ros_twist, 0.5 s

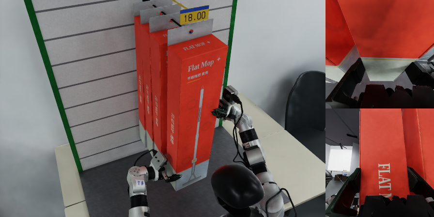R 322 -54 521, -11 79 61, 99 11 5, 75. L 339 52 221, 7 -96 -26, -100 -6 -6, 74. Camera -360 359 1104, 74 -28 -61, -38 -93 -3

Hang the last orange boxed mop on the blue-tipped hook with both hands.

right_twist: {linear: {x: 0.000, y: -0.001, z: 0.000}, angular: {x: 0.00, y: 0.00, z: 0.00}}
right_gripper: {position: 0.059}
left_twist: {linear: {x: -0.001, y: 0.000, z: -0.001}, angular: {x: 0.00, y: 0.00, z: 0.00}}
left_gripper: {position: 0.059}
